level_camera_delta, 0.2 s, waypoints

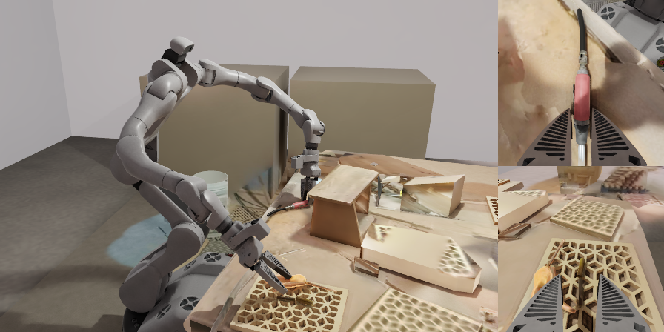R 108 787 1126, 71 68 -18, -25 0 -97, 65. L 266 842 1837, -7 96 -27, -49 20 85, 34. Base. Camera 867, 0 34 94, 100 0 0

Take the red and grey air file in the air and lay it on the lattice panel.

R500500500500500500501 L499501499500500500476 B500500500
